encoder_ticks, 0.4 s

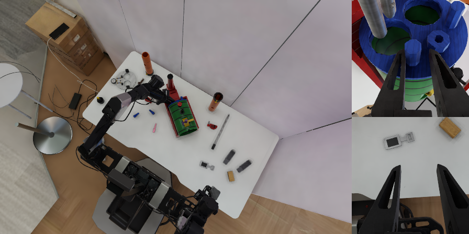R joints -4 56 -44 36 0 1, 181 -343 269, 68 -5 -73, -7 -100 0, 37. L joints -15 145 -112 22 -39 -69, 506 84 130, 26 -73 -64, 54 -44 71, 26. Camera 165 -159 1323, 22 14 -97, 53 -85 0
2008,2687,1548,2461,2047,2057,37,1879,3701,774,2298,1599,1259,26

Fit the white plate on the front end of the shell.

2008,2687,1548,2461,2047,2057,37,1884,3703,772,2303,1608,1259,27
